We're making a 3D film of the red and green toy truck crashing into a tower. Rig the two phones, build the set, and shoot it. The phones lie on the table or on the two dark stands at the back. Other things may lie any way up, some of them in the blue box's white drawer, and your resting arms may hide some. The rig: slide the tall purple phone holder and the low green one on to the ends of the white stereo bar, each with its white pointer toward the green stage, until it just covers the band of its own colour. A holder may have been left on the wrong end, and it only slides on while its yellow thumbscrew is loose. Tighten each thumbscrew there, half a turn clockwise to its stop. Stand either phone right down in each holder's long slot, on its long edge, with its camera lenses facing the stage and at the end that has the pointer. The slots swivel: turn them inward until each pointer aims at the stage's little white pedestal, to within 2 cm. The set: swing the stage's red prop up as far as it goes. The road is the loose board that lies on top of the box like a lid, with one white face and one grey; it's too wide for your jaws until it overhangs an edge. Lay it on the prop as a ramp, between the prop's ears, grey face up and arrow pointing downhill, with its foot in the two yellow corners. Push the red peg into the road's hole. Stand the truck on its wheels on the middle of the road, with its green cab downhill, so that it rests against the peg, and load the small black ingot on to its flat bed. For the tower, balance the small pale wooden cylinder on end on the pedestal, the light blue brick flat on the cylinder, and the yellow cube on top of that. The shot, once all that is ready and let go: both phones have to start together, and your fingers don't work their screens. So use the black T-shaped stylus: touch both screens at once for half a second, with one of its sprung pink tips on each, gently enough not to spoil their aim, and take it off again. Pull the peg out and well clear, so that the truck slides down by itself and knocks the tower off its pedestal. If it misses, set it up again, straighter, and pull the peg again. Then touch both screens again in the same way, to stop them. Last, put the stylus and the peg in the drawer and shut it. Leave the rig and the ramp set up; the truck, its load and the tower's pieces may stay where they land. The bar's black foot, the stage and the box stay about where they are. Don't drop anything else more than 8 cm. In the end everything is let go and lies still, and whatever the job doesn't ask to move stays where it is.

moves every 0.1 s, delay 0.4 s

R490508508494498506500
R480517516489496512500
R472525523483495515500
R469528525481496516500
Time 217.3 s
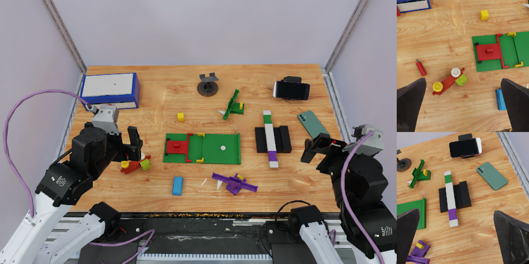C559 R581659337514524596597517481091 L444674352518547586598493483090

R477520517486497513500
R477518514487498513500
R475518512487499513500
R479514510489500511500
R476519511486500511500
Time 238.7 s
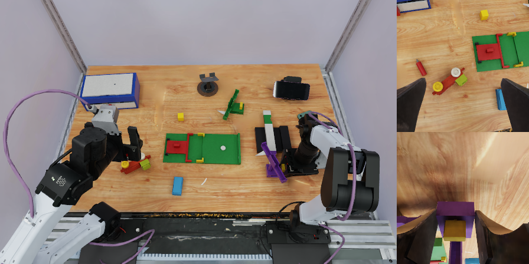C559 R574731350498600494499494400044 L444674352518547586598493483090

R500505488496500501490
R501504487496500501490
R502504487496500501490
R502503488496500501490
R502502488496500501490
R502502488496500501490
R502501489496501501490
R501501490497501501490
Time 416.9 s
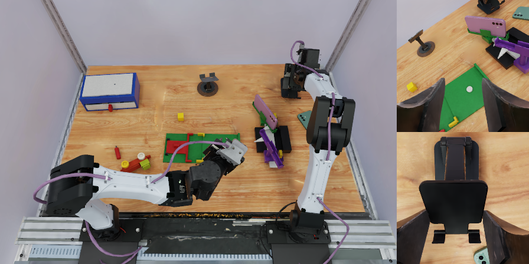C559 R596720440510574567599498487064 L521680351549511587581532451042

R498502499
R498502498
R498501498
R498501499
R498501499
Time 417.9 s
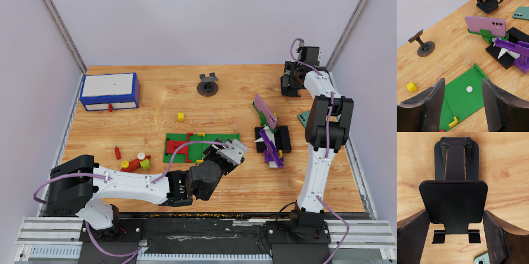C559 R596720441510574567599499487064 L521680351549511587581532451042

R498500500501500500521
R498501499
R498502498
R498502497
R498503497
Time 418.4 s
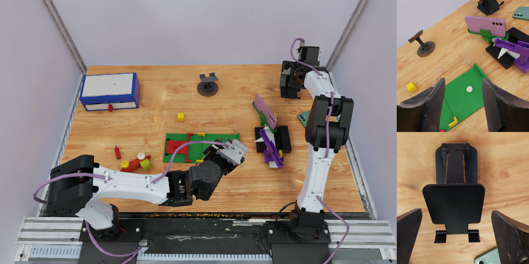C559 R596720442511573567599499486087 L521680351549511587581532451042

R498501493
R498498490497500500500
R498491487
R498481486
R498474483
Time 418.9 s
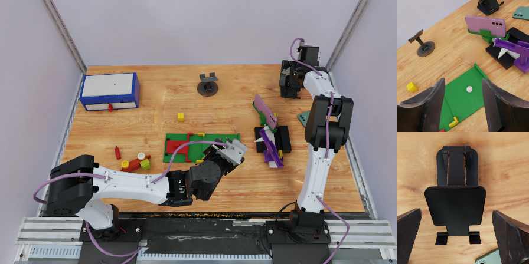C559 R596721442510573567599499486087 L521680351549511587581532451042

R498468481
R499469484500500500500
R499475484
R499486486
R499495488
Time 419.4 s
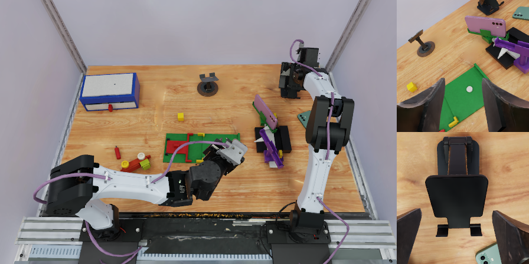C559 R595717439510573567599499486087 L521680351549511587581532451042

R499499489497500501500
R499499490
R499498491
R500495493
R500494494
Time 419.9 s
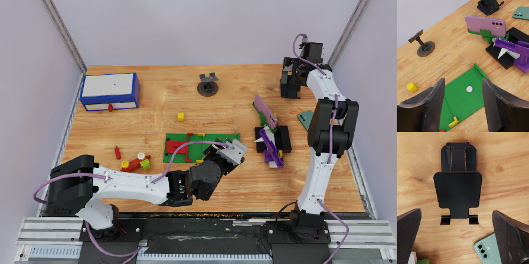C559 R595712437511572568599499486087 L521680351549511587581532451042

R500495495
R500498497
R500501498
R500504499
R500504499
